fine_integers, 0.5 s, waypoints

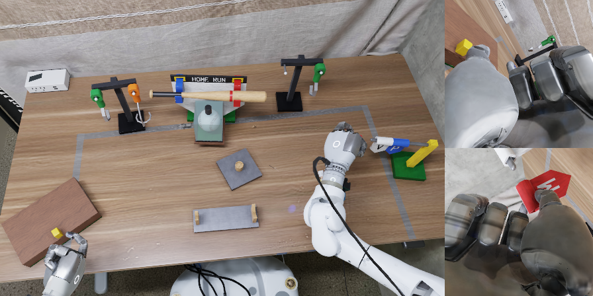R 564 -370 155, 36 -76 -54, -67 19 -72, 20, tips -47 -145 238, -45 -173 238, -21 -138 141, 0 -139 138, 20 -145 131. L 371 458 137, 84 51 -16, 53 -83 15, 37, tips -54 137 236, -52 183 236, -21 140 139, 0 142 135, 20 148 127. Camera 115 69 1030, 47 -6 -88, -13 -99 0
56423,-36965,15524,12844,-23843,14825,2023,-4744,-14493,23771,-4504,-17332,23779,-2061,-13773,14087,31,-13908,13788,2004,-14501,13069,37145,45828,13735,-20867,-7616,-18498,3717,-5389,13742,23587,-5167,18318,23598,-2054,13989,13947,25,14174,13546,1951,14776,12713

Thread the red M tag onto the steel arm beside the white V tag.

56142,-39146,14924,12156,-23035,15258,0,-4745,-14492,23771,-4502,-17330,23778,-2061,-13774,14087,32,-13906,13790,2004,-14502,13069,37234,45807,13742,-20800,-7677,-18507,3957,-5380,13769,23582,-5157,18291,23593,-2057,13995,13939,25,14174,13545,1951,14777,12712
